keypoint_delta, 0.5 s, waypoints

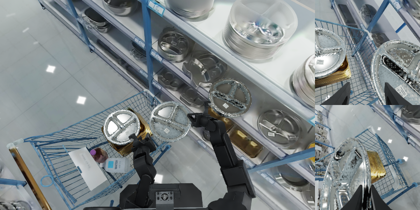R 169 1047 411, -64 55 54, 75 62 25, 11. L -68 1021 289, 0 52 85, 86 -43 27, 42. Camera 1067, 0 91 41, 100 0 0

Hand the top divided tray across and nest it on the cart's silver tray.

R495514498507505504491491498 L509492495500497502502500501
